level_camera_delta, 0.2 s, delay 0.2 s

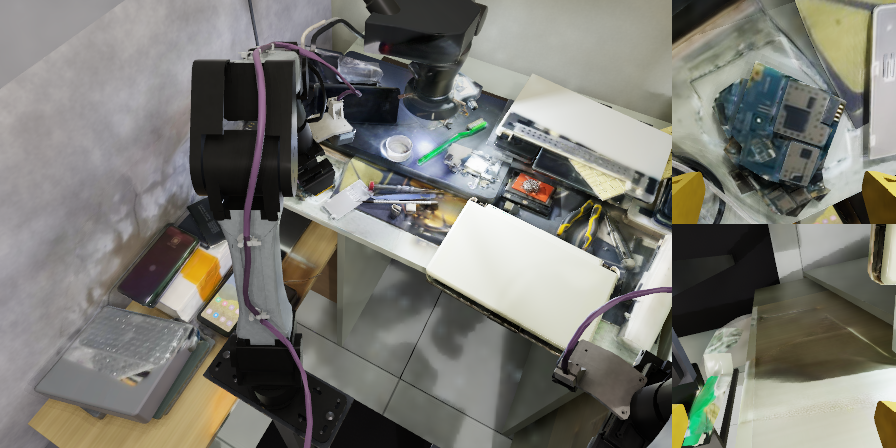R 327 585 109, 6 99 10, 64 -11 76, 93. L -51 662 553, 17 98 8, 52 -2 -86, 78. Camera 868, 0 83 55, 100 0 0

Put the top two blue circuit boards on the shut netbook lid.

R499498490503499498501 L501500501500500500501
